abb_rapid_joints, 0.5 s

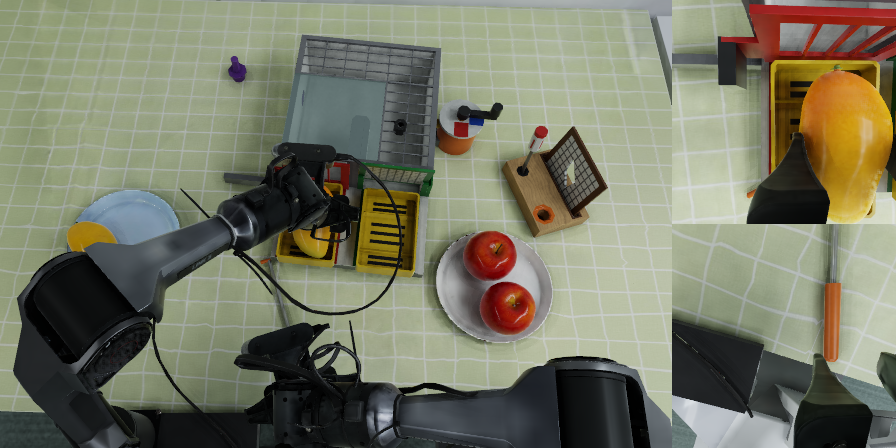R joints 87 101 -68 -14 56 76, 62 47 79, 16 6 -98, 33 -94 0, 42. L joints -45 106 -73 17 44 -49, 332 48 73, 33 -5 -94, -9 -100 2, 60. Camera -6 0 850, 38 2 -92, 4 -100 0
T_ROB_R: MoveAbsJ [86.9,100.8,-68.1,-14.5,55.6,76.0], vmax, fine, tool0;
T_ROB_R: g_MoveTo 42.5;
T_ROB_L: MoveAbsJ [-45.2,105.9,-72.5,16.8,44.5,-49.3], vmax, fine, tool0;
T_ROB_L: g_MoveTo 59.8;

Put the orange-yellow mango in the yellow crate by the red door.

T_ROB_R: g_MoveTo 41.5;
T_ROB_L: MoveAbsJ [-44.7,107.0,-72.0,17.6,44.4,-50.0], vmax, fine, tool0;
T_ROB_L: g_MoveTo 49.6;
